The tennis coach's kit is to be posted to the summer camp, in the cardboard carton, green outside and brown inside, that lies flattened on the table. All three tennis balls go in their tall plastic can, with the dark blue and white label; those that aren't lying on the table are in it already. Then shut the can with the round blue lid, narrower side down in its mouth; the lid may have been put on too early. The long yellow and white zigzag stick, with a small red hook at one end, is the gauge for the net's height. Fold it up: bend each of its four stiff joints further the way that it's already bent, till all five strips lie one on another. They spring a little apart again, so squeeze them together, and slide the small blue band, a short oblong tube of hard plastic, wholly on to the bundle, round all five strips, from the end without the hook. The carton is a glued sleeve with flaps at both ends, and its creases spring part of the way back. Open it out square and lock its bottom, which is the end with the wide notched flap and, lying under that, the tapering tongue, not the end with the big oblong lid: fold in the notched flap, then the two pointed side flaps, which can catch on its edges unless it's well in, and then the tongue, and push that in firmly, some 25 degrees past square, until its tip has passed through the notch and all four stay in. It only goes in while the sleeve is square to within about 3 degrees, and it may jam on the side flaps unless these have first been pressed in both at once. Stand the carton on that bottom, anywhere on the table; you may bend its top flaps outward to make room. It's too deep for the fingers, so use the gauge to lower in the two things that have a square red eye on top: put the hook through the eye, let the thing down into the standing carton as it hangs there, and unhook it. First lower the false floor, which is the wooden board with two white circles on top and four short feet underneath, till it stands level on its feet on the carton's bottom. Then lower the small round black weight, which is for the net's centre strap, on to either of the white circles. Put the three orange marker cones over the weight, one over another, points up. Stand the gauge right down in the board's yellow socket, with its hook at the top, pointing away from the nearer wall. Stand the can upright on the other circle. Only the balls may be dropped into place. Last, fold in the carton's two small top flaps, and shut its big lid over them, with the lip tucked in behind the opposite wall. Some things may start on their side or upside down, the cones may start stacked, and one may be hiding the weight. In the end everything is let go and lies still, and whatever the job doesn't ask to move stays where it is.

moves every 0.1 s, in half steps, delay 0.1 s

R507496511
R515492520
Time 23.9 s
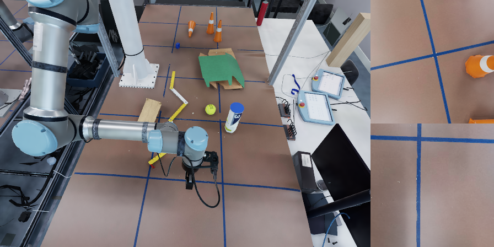C555 R506711319492599494496494400087 L549693730511599502472505404088

R534482548
R554472572502500498500
R576460603
R593450629503502496500
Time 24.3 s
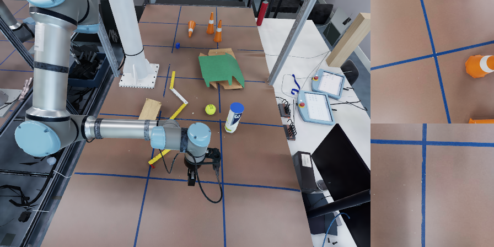C555 R510708325492600494496494400087 L549693730511599502472505404088

R608444647503502496500
R616438660503502496500
R621436668503502496500
R621436670503502496500
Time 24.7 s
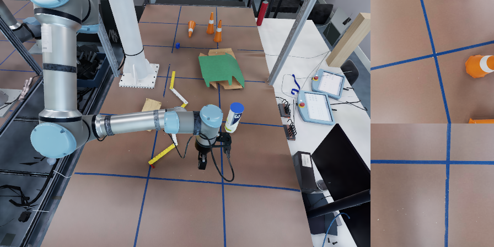C555 R523702342494600495495495400087 L549693730511599502472505404088

R623438674503502496500
R623442674503502496500
R624450676503502496500
R626458677503502496500
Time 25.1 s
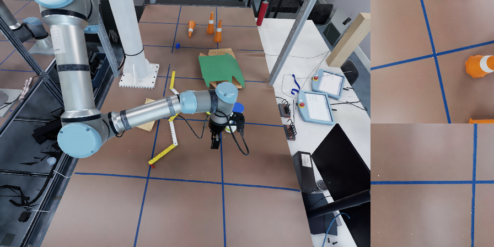C555 R538694363496600497494496400087 L549693730511599502472505404088

R626470677503504496500
R626480679503504496500
R624490676503504496500
R621498672503502496500
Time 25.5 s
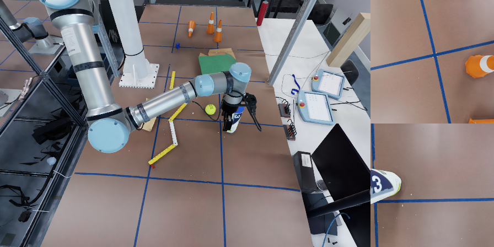C555 R553691384498600498492498400087 L549693730511599502472505404088

R611502657
R601504644503502496500
R584508618
R569510598
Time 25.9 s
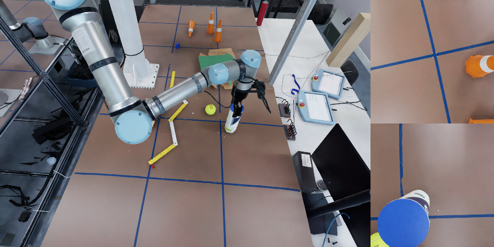C555 R566691402499600499492499400087 L549693730511599502472505404088

R549518568
R532526546
R518522528
R510516517
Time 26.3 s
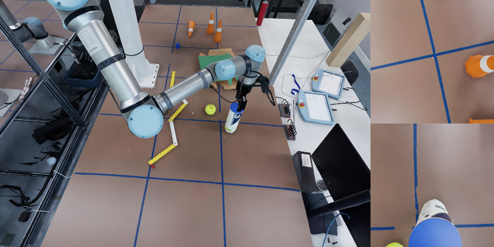C555 R572693409500600500491500400087 L549693730511599502472505404088

R505510509
R503506506
R502502504
R501502504
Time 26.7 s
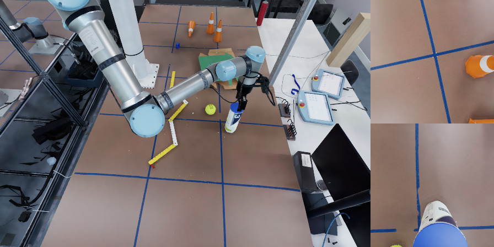C555 R572695410500600500491500400087 L549693730511599502472505404088

hold
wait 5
R500508500
R500516500
R500526500
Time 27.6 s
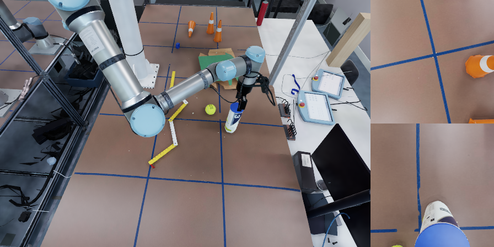C555 R572695411500600500491500400087 L549693730511599502472505404088

R500532498
R500534498
R499532496
R498524498
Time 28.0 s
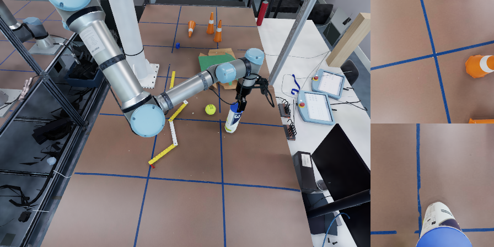C555 R573699411500600500491500400087 L549693730511599502472505404088

R498516496
R498510496500500500474
R498506496500500500474
R499504496500500500474
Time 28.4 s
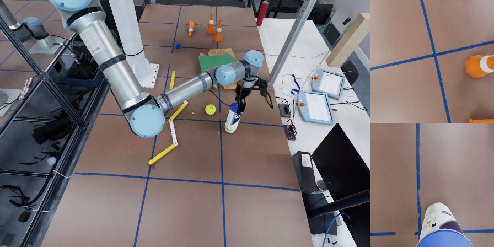C555 R573700411500600500491500400087 L549693730511599502472505404088

R500502498
R500502498500500500481
R500502498500500500489
R498502498500500500489
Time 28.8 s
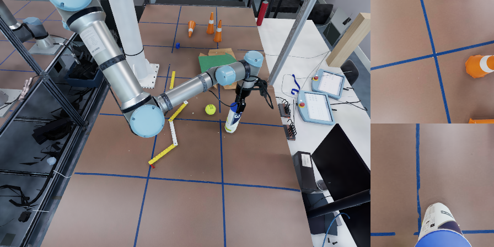C555 R572700411500600500491500400073 L549693730511599502472505404088

R498494498500500500489
R498484498
R498474498
R500466500
R502460500
R504458501
R504466503
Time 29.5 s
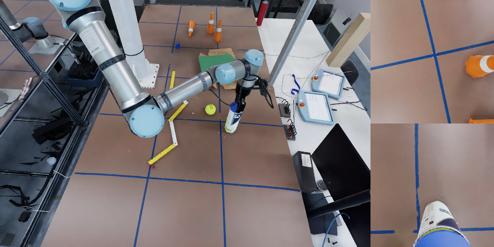C555 R572698410500600500491500400073 L549693730511599502472505404088

R504474503
R504482503
R504486503
R502490502
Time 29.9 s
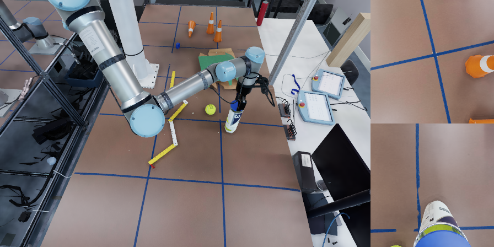C555 R572695411500600500491500400073 L549693730511599502472505404088

R502494502
hold
hold
hold
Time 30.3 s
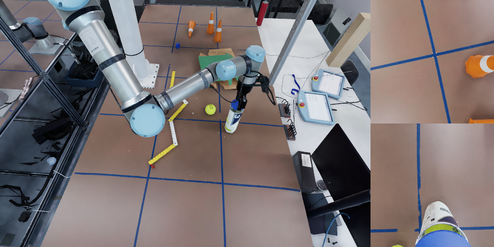C555 R572694411500600500491500400073 L549693730511599502472505404088

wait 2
R500502514
R500502528
R501500566
R501500601
R504500637
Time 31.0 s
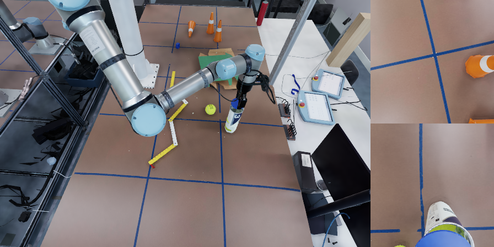C555 R573694415501600500491500400073 L549693730511599502472505404088

R505504663
R505522663
R504542653
R502580623
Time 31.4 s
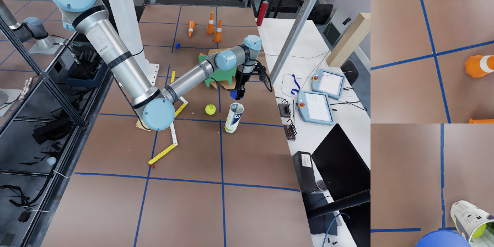C555 R574695434501600500491500400073 L549693730511599502472505404088

R501610599
R498650565
R497682541
R497698523
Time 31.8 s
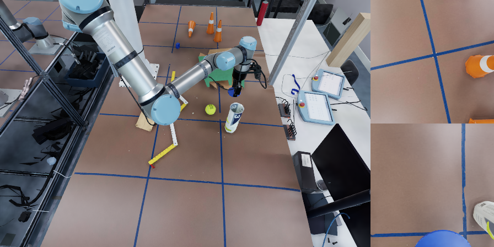C555 R574708445501600500492500400073 L549693730511599502472505404088

R495706509
R494690503
R494672501
R494640499
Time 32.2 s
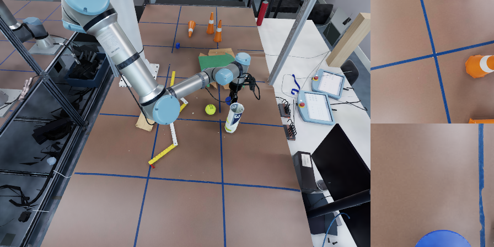C555 R574731446501600500492501400073 L549693730511599502472505404088

R494614499
R496588501
R496572502
R496560502
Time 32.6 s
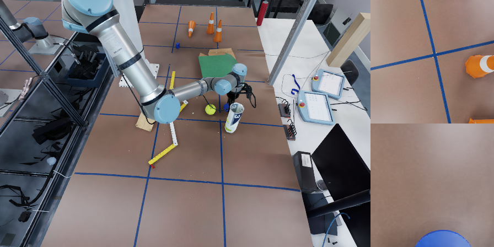C555 R574744446501600500491500400073 L549693730511599502472505404088

R496552502
R496538502500500502514
R496526501500500502514
R496516501500500502514
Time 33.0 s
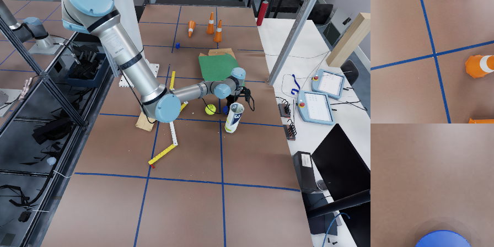C555 R574750446501600500491500400073 L549693730511599502472505404088

R496510501500500502514
R496506502500500500514
R496506502
R496504502
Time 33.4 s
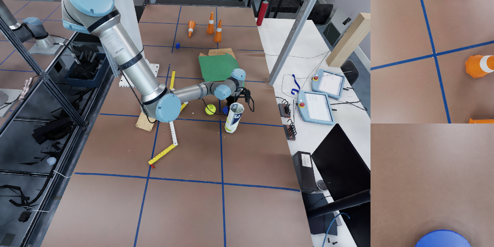C555 R574750446500600501491501400087 L549693730511599502472505404088

R498504500
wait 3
R500486498
R500472498
R500436500
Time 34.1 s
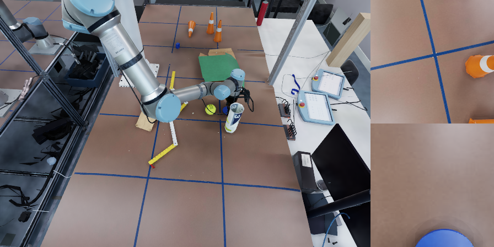C555 R573751446500600500491500400087 L549693730511599502472505404088

R502404500
R492386497
R477378497
R449396495
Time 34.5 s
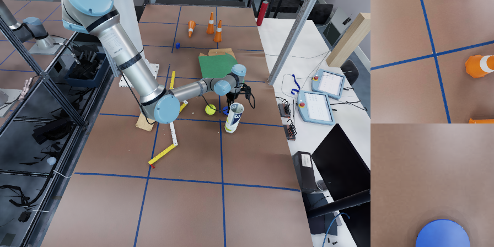C555 R572740446500600500491500400087 L549693730511599502472505404088

R424414492
R394442490
R369466487
R365484489
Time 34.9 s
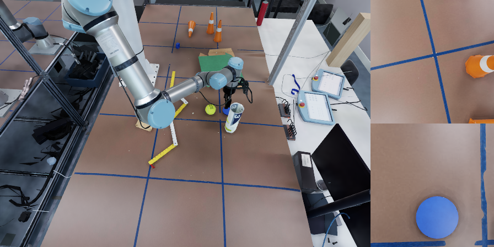C555 R563731445500600500491500400087 L549693730511599502472505404088

R370494491
R394498492
R417498495
R445498497
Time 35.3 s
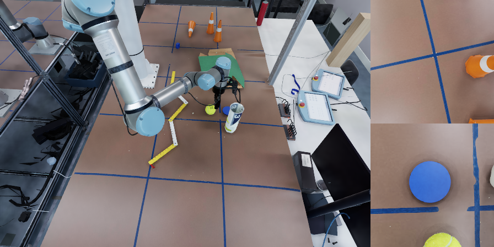C555 R548731444500600500491500400087 L549693730511599502472505404088

R466498500
R482496500
R492496501
R496496502
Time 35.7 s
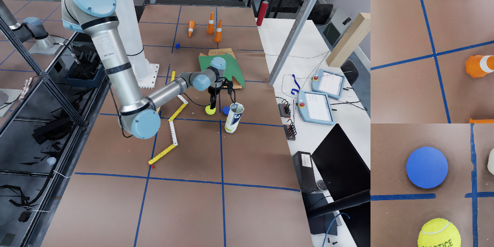C555 R544731443500600500491500400087 L549693730511599502472505404088

hold
hold
hold
hold
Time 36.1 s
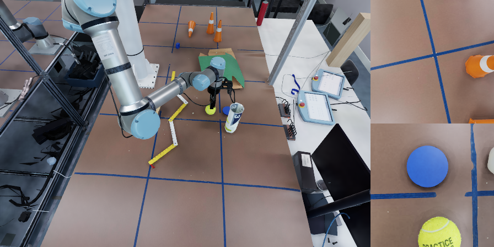C555 R544730444500600500491500400087 L549693730511599502472505404088

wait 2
R502510500
R502522500
R504546499
R504568499
R502578500
R502582500
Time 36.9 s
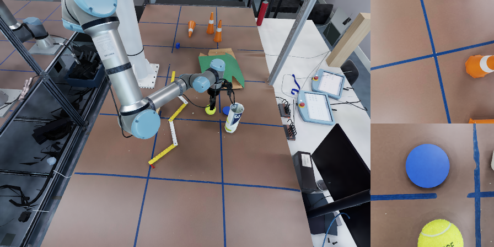C555 R544736444500600501491501400087 L549693730511599502472505404088

R500572500
R500560500
R500540500
R500526500
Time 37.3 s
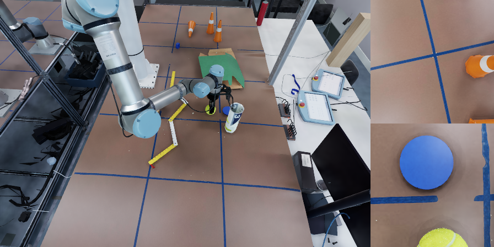C555 R544744444500600501491501400087 L549693730511599502472505404088

R500514500500500502460
R502508500500500502460
R502504500500500502460
hold
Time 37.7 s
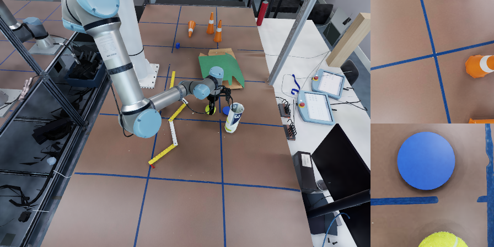C555 R544746444500600501491501400080 L549693730511599502472505404088

R502502498500500500460
R502500498500500500460
R501500496498500500460
R499500496498500500460
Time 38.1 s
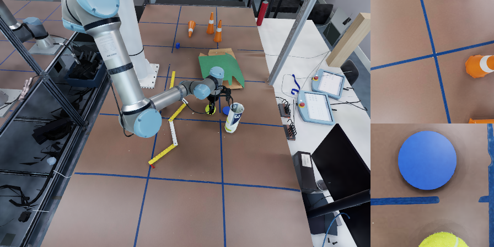C555 R544746444500600501491501400065 L549693730511599502472505404088

hold
hold
hold
hold
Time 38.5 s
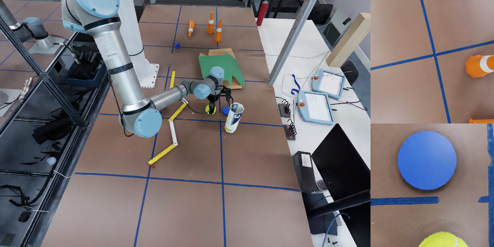C555 R544746444499600500492500400065 L549693730511599502472505404088

R501486496
R501472496
R505434493
R507400493
R511358489
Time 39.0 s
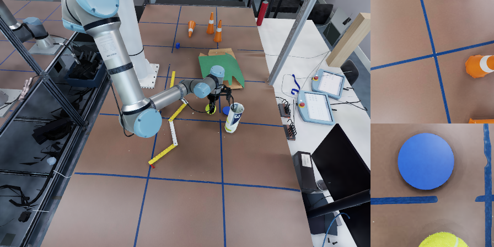C555 R544741444499600500492500400065 L549693730511599502472505404088

R512326486
R512300484
R514284484
R518284480
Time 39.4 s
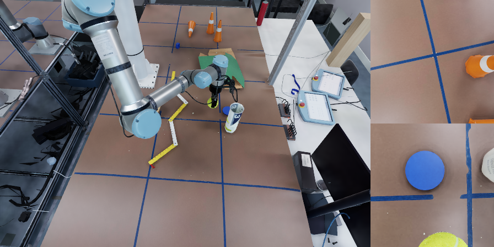C555 R546721442499600500491499400065 L549693730511599502472505404088

R521288475
R533316459
R543342446
R564382421
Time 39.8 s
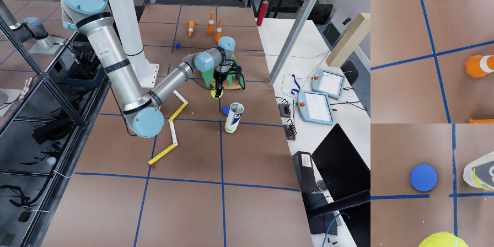C555 R549697438499600500491500400065 L549693730511599502472505404088

R582414403
R596452387
R607480373
R601496380
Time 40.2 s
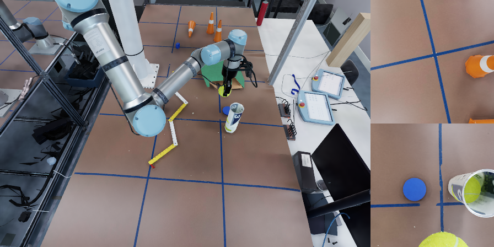C555 R559688426499600500491500400065 L549693730511599502472505404088

R593504389
R573506412
R558506432
R538504455
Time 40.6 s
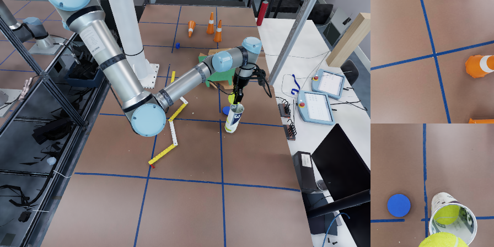C555 R569689414499600500491500400065 L549693730511599502472505404088

R525502473
R514498486
R507498493
R504496498
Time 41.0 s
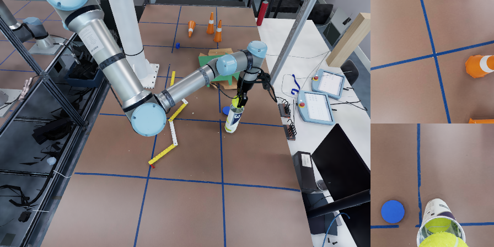C555 R572689411499600500491500400065 L549693730511599502472505404088

hold
hold
hold
hold
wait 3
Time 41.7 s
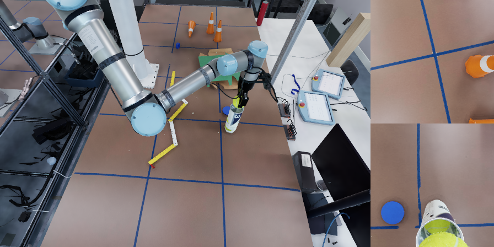C555 R572689410500600500491500400065 L549693730511599502472505404088

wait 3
R500514500
R500524500
R500542498
R500556498
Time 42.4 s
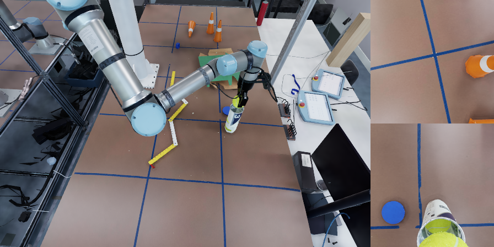C555 R572690411500600500491500400065 L549693730511599502472505404088

R500556498
R500552498
R500538498500500500523
R500526498500500500523
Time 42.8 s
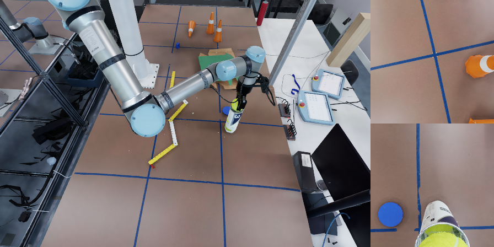C555 R572696411500600500491500400065 L549693730511599502472505404088

R500514498500500500523
R500508498500500500523
R500506498500500500523
R500504498500500500510
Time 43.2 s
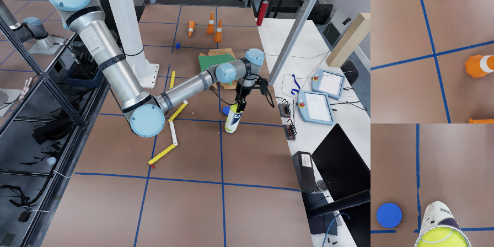C555 R572698411500600500492500400087 L549693730511599502472505404088

hold
hold
hold
hold
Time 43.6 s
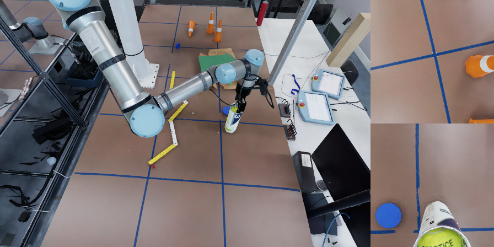C555 R572698410500600500491500400087 L549693730511599502472505404088

hold
R500484502
R500470502
R502460516
R504450532
R506460566
R506474594
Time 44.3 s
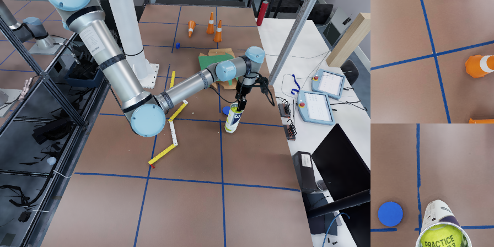C555 R572695413499600500491500400087 L549693730511599502472505404088

R507492632
R507508662
R507530662
R508550656
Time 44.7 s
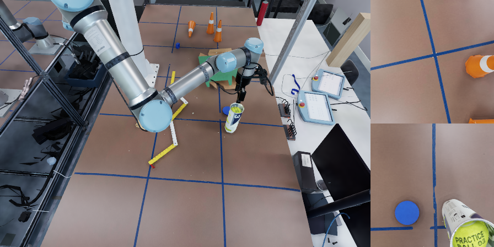C555 R573694428500600500491500400087 L549693730511599502472505404088

R506584626
R505612602
R503648570
R502676544
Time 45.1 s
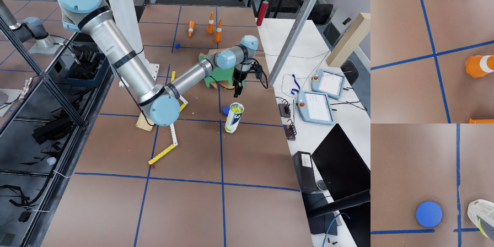C555 R574705443500600500491500400087 L549693730511599502472505404088

R499686526
R500688512
R497668504
R498648502
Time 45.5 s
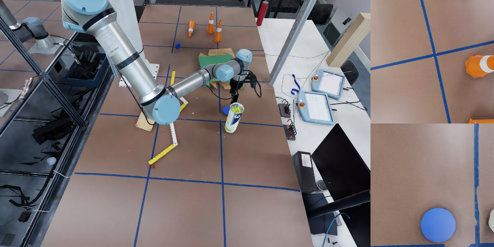C555 R574727446500600500492500400087 L549693730511599502472505404088

R498616500
R498590500
R498558502
R501532504
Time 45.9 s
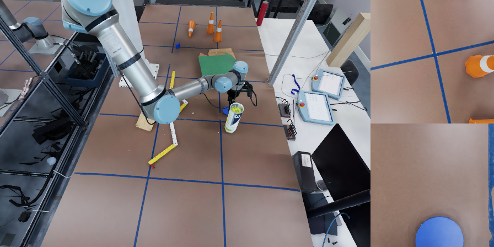C555 R574741445500600500491500400087 L549693730511599502472505404088

R501516504
R501506504
R501502504
hold
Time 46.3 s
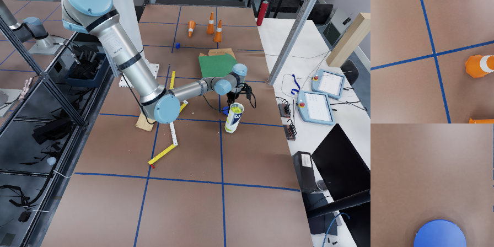C555 R573743445500600500491500400087 L549693730511599502472505404088

hold
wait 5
R502512498
R504524498
R504538498
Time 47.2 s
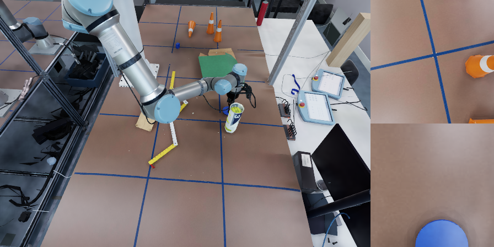C555 R574743446500600500492500400087 L549693730511599502472505404088

R504548498
R502550500
R502548500
R500534500
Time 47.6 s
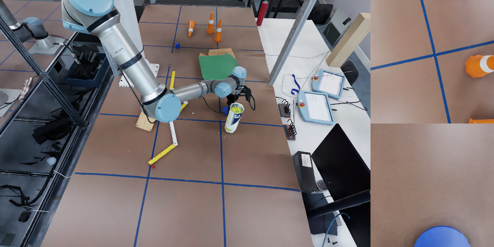C555 R574749446500600500492500400087 L549693730511599502472505404088

R500522500
R500512500500500500460
R500506500500500500460
R500504500500500500460
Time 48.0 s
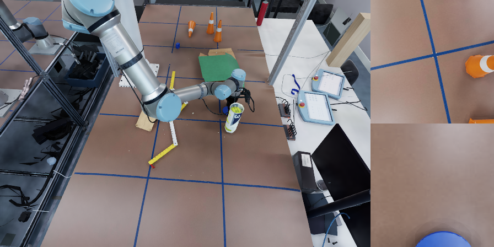C555 R574751446500600500492500400087 L549693730511599502472505404088

hold
R500500500500500500460
R500500498500500500460
R500500498500500500460
